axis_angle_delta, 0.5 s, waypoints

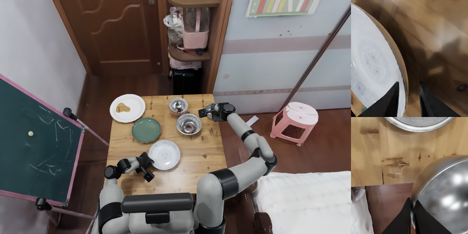R 539 -300 126, 16 1 -99, 99 4 16, 4. L 332 79 26, 28 -50 -82, -42 71 -57, 24. Camera -124 -42 1148, 56 -2 -83, -5 -100 -1

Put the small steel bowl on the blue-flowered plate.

right position: -7.9 10.6 -0.1; rotation: 0.00 -0.09 1.00 11.1; gripper: 0.0
left position: 0.7 2.6 2.8; rotation: -0.60 -0.58 0.55 1.2; gripper: 2.6
